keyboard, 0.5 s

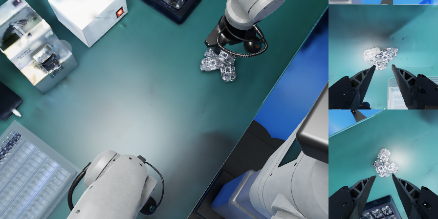R 153 873 417, -8 100 2, -85 -6 -53, 49. L -96 875 64, -11 99 5, -57 -2 -82, 48. Camera 947, 0 96 28, 100 0 0

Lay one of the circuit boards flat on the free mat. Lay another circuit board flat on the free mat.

R> d9 f1 w6 k1 q22 j8 x1 L> a3 f2 s13 i7 e49 j6 x1
